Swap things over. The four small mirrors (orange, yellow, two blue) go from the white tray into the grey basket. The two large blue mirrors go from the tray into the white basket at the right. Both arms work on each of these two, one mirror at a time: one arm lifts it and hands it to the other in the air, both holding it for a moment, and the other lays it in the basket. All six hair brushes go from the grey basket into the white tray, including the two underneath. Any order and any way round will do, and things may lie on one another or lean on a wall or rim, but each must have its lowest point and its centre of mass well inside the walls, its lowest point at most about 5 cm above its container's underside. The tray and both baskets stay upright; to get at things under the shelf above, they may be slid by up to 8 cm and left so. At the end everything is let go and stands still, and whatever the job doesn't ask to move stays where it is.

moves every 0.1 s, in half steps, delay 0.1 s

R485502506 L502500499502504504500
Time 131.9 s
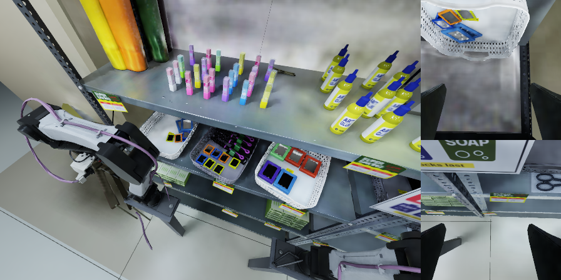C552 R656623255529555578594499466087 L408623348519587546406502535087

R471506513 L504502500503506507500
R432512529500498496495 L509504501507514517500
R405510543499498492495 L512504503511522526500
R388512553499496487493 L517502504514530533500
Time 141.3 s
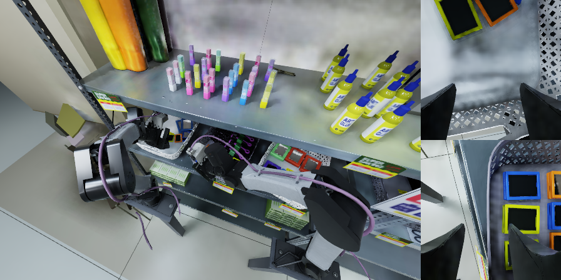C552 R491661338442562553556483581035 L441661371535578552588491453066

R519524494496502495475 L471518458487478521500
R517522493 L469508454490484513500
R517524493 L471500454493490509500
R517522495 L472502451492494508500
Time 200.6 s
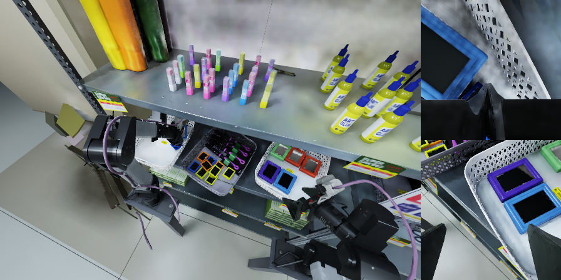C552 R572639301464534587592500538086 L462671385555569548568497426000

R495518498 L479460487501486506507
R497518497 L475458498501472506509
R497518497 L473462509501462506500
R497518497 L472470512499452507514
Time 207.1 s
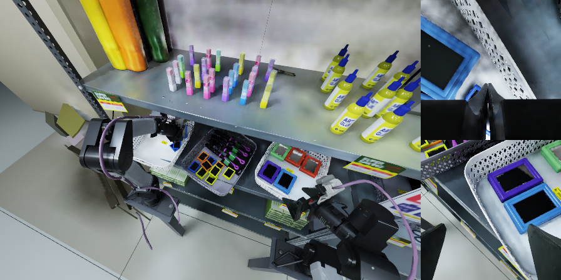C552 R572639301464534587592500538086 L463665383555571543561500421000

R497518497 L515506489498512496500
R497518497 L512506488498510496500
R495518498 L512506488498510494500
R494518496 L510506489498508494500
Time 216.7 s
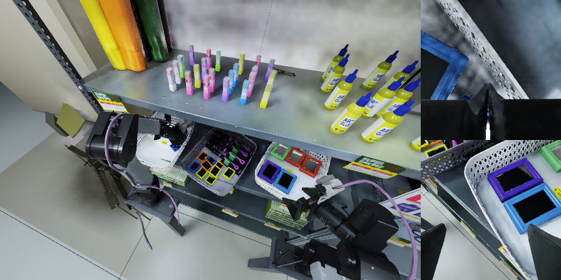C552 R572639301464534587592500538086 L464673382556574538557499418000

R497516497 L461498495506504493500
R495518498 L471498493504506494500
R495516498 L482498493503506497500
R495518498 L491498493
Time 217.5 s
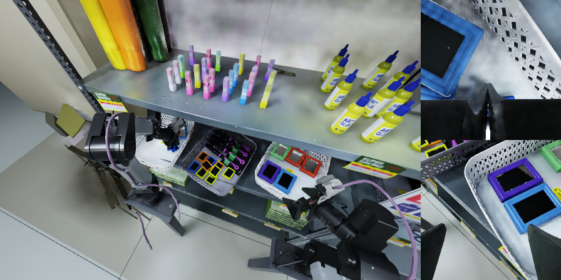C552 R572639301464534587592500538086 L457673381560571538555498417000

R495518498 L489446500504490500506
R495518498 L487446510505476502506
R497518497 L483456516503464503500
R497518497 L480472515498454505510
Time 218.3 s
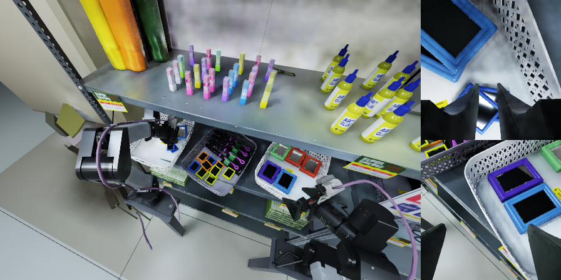C552 R572639301464534587592500538086 L455665380547572551575497434020

R497518497 L474498500489440505508
R497516497 L472498501492438506512
R497516497 L472496501492438506508
R495516498 L471498499492438506511
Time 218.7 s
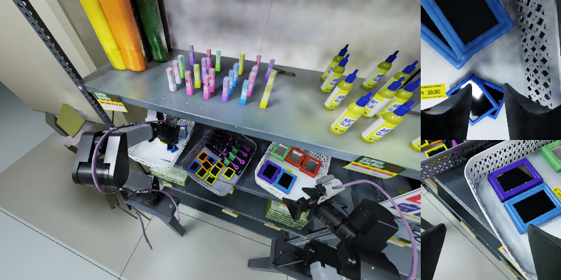C552 R572639301464534587592500538086 L453665380532576556589496455035

R495516498 L470496500494438507507
R497518497 L470494502494438507512
R497518497 L469490505497436508508
R497516497 L469484509499438507511
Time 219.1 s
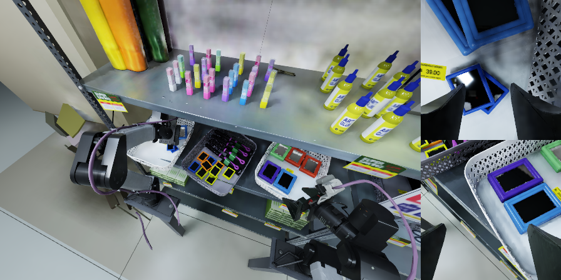C552 R572639301464534587592500538086 L452667379515581557598496480048

R495516498 L471480513501440508507
R495516498 L474476520503450507507
R495518498 L479476522505460507500
R497518497 L483478521507472506500
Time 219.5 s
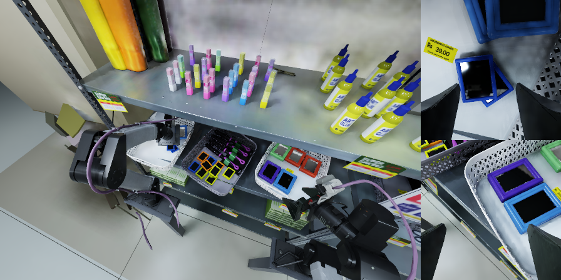C552 R572639301464534587592500538086 L449667378500583555600498503059

R497518497 L489480520507482506500
R497518497 L491480519506488504500
R495518498 L493480518506490504500
R494518496 L493480518506492504500
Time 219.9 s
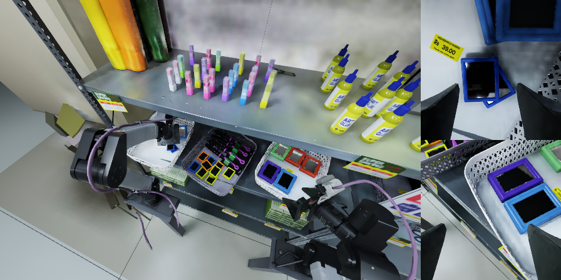C552 R572639301464534587592500538086 L448667378496583555600499510059

R495516498 L492480517506492504500
R497518497 L492480517506492504500
R497518497 L492480517506492504500
R495516498 L493480518507492506500
R495516498 L493480518507494506500
R497518497 L492480517507494506500
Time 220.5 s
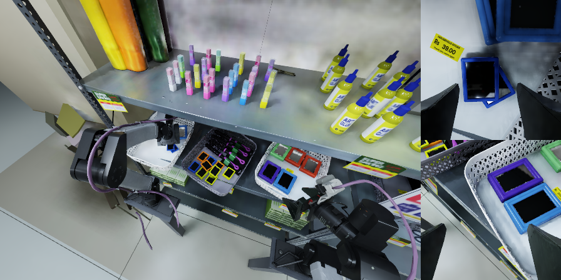C552 R572639301464534587592500538086 L448667378495583555599498511059

R497518497 L492480517506494504500
R497518497 L492480517506494504500
R495518498 L493480518506494504500
R495516498 L495480518506494504500
R495518498 L495480518506494504500
R497516497 L493480518506494504500
R497518497 L493480518506494504500
R497518497 L493480518506494504500
R495518498 L495480518506494504500
R495516498 L495480518506494504500
R497518497 L493484514506494504500
R497518497 L493488509504496505500
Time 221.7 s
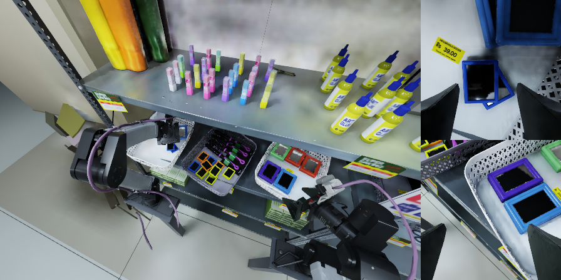C552 R572639301464534587592500538086 L448666379495583556599499511059

R497516497 L493490509504496505500
R495516498 L493488509503496503500
R495516498 L495490509503496503500
R497518497 L495488509503496503500
R497518497 L495500493497498503500
R495516498 L492512477490498502500
R495518498 L491516484492498501500
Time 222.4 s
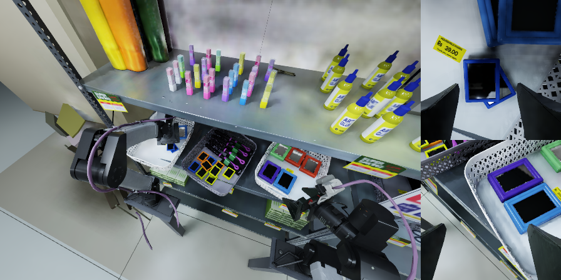C552 R572639301464534587592500538086 L448666378494584555599499511059

R497518497 L491518493
R497518497 L491526499
R497516497 L489536500494498501500
R495516498 L489536496492498501500
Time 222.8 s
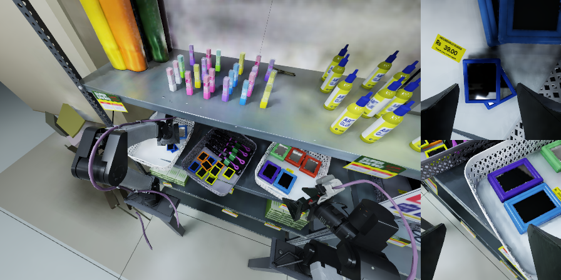C552 R572639301464534587592500538086 L448668379495584554599499512059

R495516498 L491530493494498502500
R497518497 L492520492
R497518497 L492514491
R497516497 L492512491
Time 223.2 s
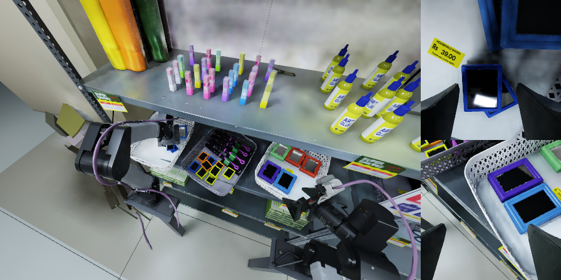C552 R572639301464534587592500538086 L447671379495585553599499512059

R495516498 L492512491
R495516498 L492512491
R495518498 L492512491
R497518497 L492512491
R497518497 L492512491
R497518497 L492510492
R495516498 L494506496
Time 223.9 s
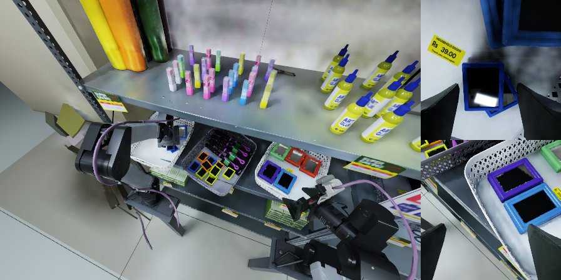C552 R572639301464534587592500538086 L447672378494585552599499512059

R495518498 L496502500
R497516497 L495502498
R497518497 L495502498
R497516497 L495502498
R495516498 L496502500
R495516498 L496502500
R495518498 L497502497
R497518497 L497502497
R497518497 L497502497
R497516497 L497502497
R495518498 L497502497
R495516498 L497502499
R495518498 L497502499
R497518497 L497502499
R497518497 L497502499
R497516497 L497502499
R495516498 L497502499
R495516498 L497502499498500501460
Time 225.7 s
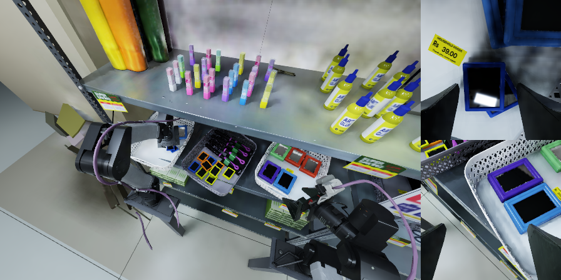C552 R572639301464534587592500538086 L447672378494585552599499513060

R497518497 L497502499498500501460
R497518497 L497502497498500501460
R495516498 L497502497498500501460
R495516498 L497502497498500501460
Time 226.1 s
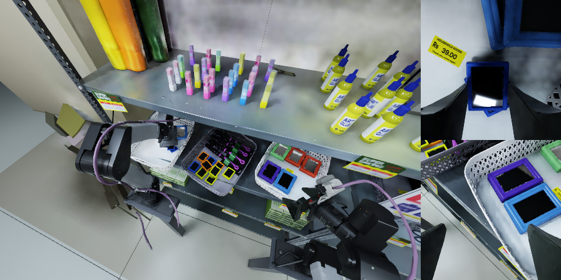C552 R572639301464534587592500538086 L447672379494585552599499512041

R497518497 L497502497498500501460
R497518497 L497502497
R497516497 L497502497
R495516498 L498502496
R495516498
R497516497 L501492493
R497518497 L504480489
R495518498 L505458482
R495516498 L509436481
R497518497 L514430496512500497490
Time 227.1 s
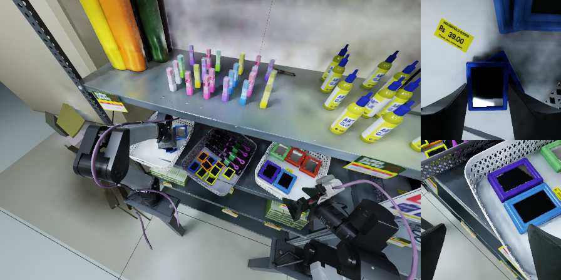C552 R572639301464534587592500538087 L445672373492588546599502513041

R497518497 L519424520519500494490
R495518498 L522436530521500493490
R495516498 L520450531518500492490
R497516497 L519458529517500493490
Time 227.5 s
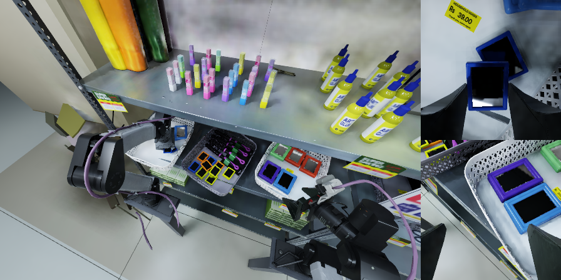C552 R572639301464534587592500538087 L445667370491588546599503512041

R497518497 L519458529515500494490
R497516497 L519458529515500494490
R495516498 L519458529517500493490
R495516498 L519460529517500493490
R497516497 L518460527515500494490
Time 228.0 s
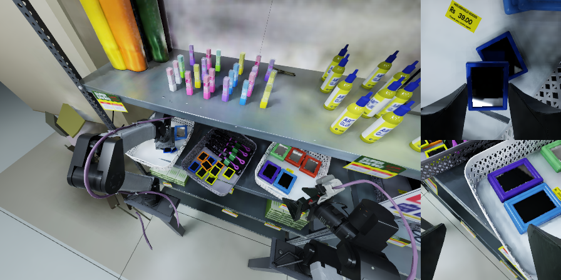C552 R572639301464534587592500538087 L444667370491588546599504513041

R497518497 L518460527514500492490
R497518497 L521460528516500491490
R495516498 L521460528517500493490
R495516498 L521460528517500493490
R497516497 L519460529517500493490
R497518497 L519460529516500491490
R497518497 L519460529516500491490
R495516498 L521460528517500493490
R495518498 L521460528517500493490
R497518497 L519460529516500491490
R497518497 L519460529516500491490
R495516498 L521460528516500491490
R495516498 L521460528516500491490
R497516497 L521460528517500493490
R497516497 L521460528516500491490
R497516497 L521460528516500491490
R495516498 L519460529517500493490
R495516498 L521460528517500493490
R495518498 L519460529516500491490
R497516497 L510472518511502500490
R497516497 L503482507508504508490
R497516497 L508460518517508519490
R495516498 L518438527526514526490
R495516498 L530416535535516531490
R497518497 L535398541544516531490
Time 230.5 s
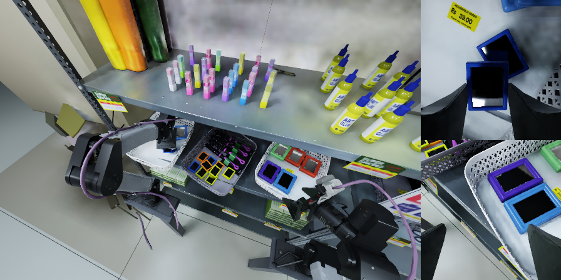C552 R572639301464534587592500538087 L446665370484585549599514506041

R497516497 L549390542548518530490
R497516497 L558390538548518530490
R495516498 L580400524544522522490
R495516498 L599412512540526518490
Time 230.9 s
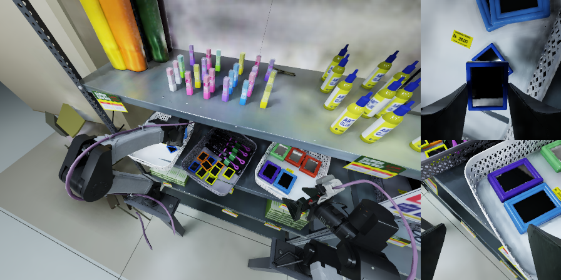C552 R572639301464534587592500538087 L454655373479572566595532495041

R495518498 L612432493527530506490
R497516497 L621450476516532497490
R497518497 L620470461504534485490
R497516497 L622482450497534477490
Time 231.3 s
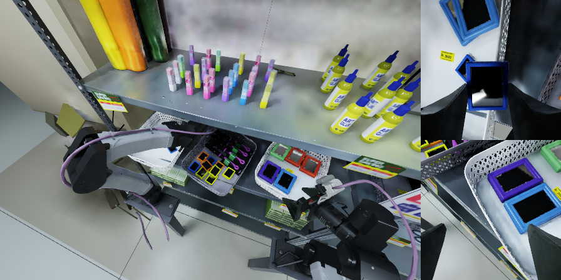C552 R572639301464534587592500538087 L470650369488565575588542477041

R495516498 L617496437488534472490
R495516498 L619506427480536469490
R495516498 L617514417476538469490
R497516497 L614520412471538469490
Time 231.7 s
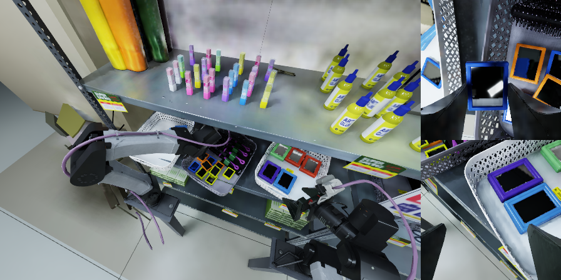C552 R572639301464534587592500538087 L485653358506570571583536457041

R497516497 L612524406469538470490
R497516497 L604528398468538470490
R495518498 L595530396467536475490
R495516498 L584532396466534477490
